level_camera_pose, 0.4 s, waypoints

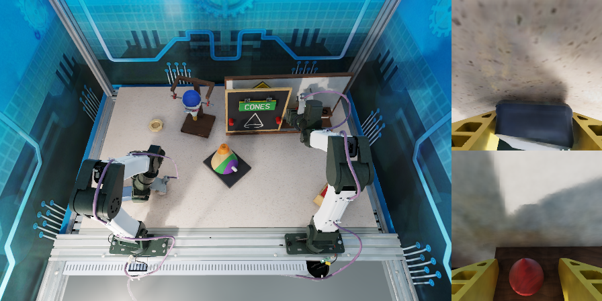R 293 849 674, -4 50 87, 100 0 4, 49. L -356 944 355, -49 87 -7, 17 2 -99, 51. Camera 961, -1 87 50, 100 1 0
R573712418496550587600500504049 L411736339451587493517502401051

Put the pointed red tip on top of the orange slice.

R573712419497549587600500503049 L411736339451587494516502401045
